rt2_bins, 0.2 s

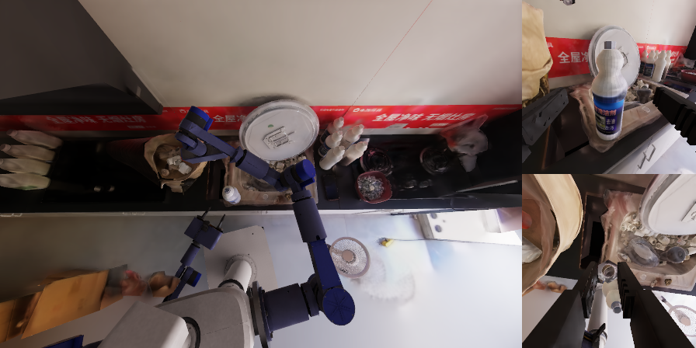R 606 -119 359, 20 -5 -98, -7 -100 3, 17. L 390 -57 209, 74 -68 -5, -68 -74 1, 77. Base. Head -28 47. Camera 280 -252 1050, 28 -7 -96, -24 -97 0

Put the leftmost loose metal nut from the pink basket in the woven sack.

0 139 163 145 128 129 128 255 128 128 128 128 128 128 12 128 128 128 128 128
